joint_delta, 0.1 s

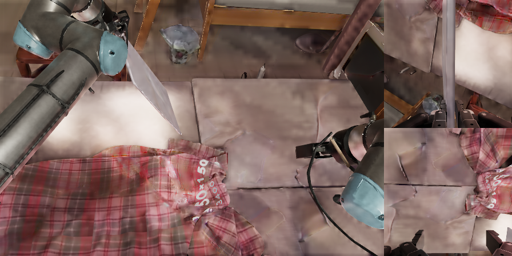R joints 46 -126 111 -95 -71 -42, 376 -422 417, 47 1 -88, -3 100 0, 87. L joints 60 -65 56 -117 -93 -49, 756 63 449, 47 -34 -81, -19 86 -47, 16. Camera -7 1 993, 62 -17 -77, -10 -99 13

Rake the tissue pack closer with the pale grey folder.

L510525473510509506484
